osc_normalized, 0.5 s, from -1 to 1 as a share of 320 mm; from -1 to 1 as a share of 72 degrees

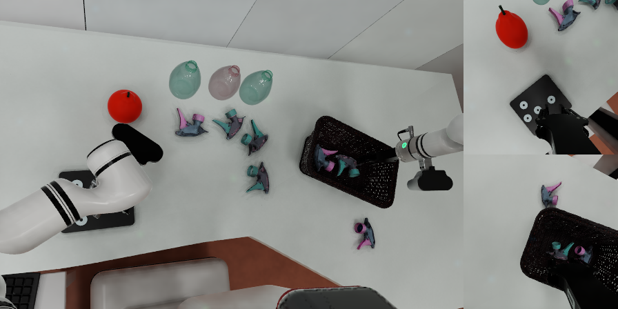R 340 -503 96, 8 -5 -100, 3 100 -5, 40. L 265 192 54, 0 0 -100, -58 -81 0, 33. Camera 158 207 861, 24 -35 -91, -10 -94 34

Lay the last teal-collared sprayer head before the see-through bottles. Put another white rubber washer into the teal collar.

[-0.039, -0.002, -0.058, 0.018, -0.022, 0.001, -0.32, 0.017, -0.010, -0.042, 0.001, -0.001, 0.007, -0.04]
